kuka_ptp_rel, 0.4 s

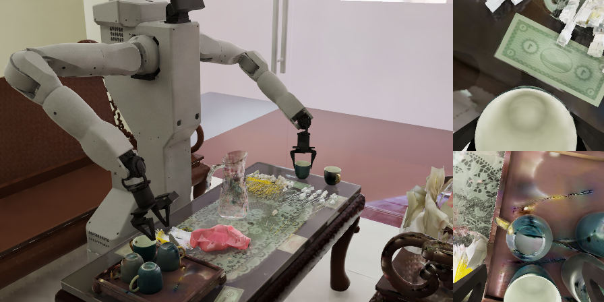R joints -7 -97 45 106 -88 -28 -1, 443 -532 171, 39 10 -92, 23 -97 -1, 89. L joints 14 76 -48 -92 26 17 41, 454 449 60, 19 -37 -91, -89 -45 -1, 75. Camera 1363 -1508 912, -53 77 -34, 82 57 0

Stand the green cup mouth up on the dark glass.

R: PTP_REL {A1 0.85, A2 5.03, A3 -0.69, A4 -4.12, A5 8.68, A6 -0.84, A7 3.88}
R: GRIP(89.6)
L: PTP_REL {A1 -0.62, A2 0.22, A3 0.30, A4 -0.09, A5 0.53, A6 -0.37, A7 -0.78}
L: GRIP(90.0)
